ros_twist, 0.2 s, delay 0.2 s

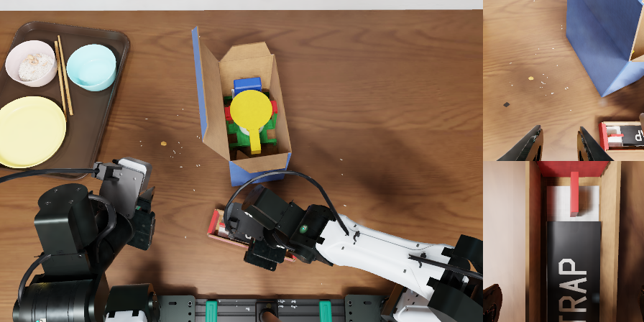R 156 25 49, 10 38 -92, 96 -28 -1, 87. L 190 212 273, 72 -25 -65, -32 -95 0, 22. Camera 18 52 908, 33 1 -94, 0 -100 -1

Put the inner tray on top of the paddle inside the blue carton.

right_twist: {linear: {x: 0.000, y: 0.003, z: -0.001}, angular: {x: 0.00, y: 0.00, z: 0.00}}
right_gripper: {position: 0.087}
left_twist: {linear: {x: 0.000, y: 0.000, z: 0.000}, angular: {x: 0.00, y: 0.00, z: 0.00}}
left_gripper: {position: 0.022}
